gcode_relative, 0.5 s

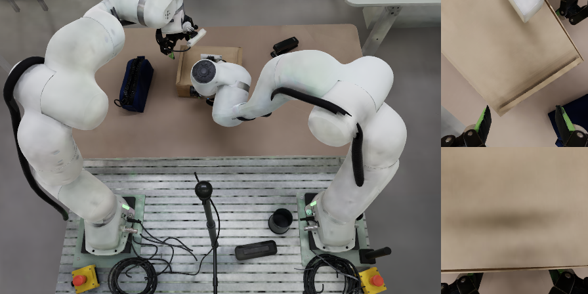R 406 22 35, 35 -2 -94, -6 -100 0, 87. L 538 134 144, -4 -4 -100, -78 63 0, 88. Camera -289 -28 1174, 39 1 -92, -1 -100 -2

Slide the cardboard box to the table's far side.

T1 G91 G1 X91.5 Y-11.1 Z0.0 A0.0 B0.2 C-0.5 S87.6
T2 G91 G1 X-30.0 Y61.8 Z9.8 A1.4 B-1.1 C33.1 S87.4
